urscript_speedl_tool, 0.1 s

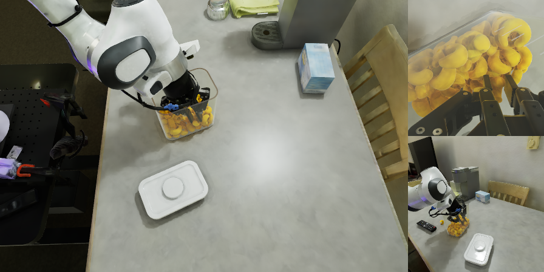R -23 641 385, 32 94 -15, 95 -32 0, 22. Camera 691, 0 89 45, 100 0 0

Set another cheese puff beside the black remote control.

speedl(in_tool([-0.005, 0.001, -0.030, 0.00, 0.00, 0.00]), a=5)
rq_move(203)
